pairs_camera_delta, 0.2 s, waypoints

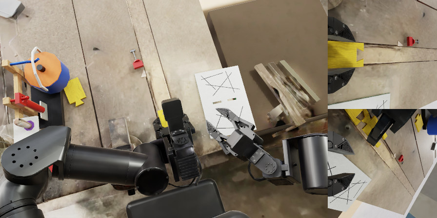R 154 26 824, -45 -50 74, 63 -77 -13, 41. L 16 31 868, -14 -33 93, 97 -24 6, 57. Camera 890, 0 -25 -97

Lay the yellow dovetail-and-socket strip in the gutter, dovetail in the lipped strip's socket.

R: position x=+0 y=+0 z=+0 grip=-2 | L: position x=+1 y=+5 z=+8 grip=-41
